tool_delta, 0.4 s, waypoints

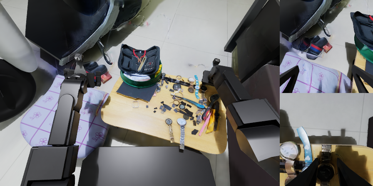R 385 593 418, 10 94 34, 96 -1 -27, 33. L -252 463 381, -10 54 84, 99 16 2, 99. Base. Camera 626, 0 86 51, 100 0 0

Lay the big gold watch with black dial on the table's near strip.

R495497510500500500501 L500500500 B500500500
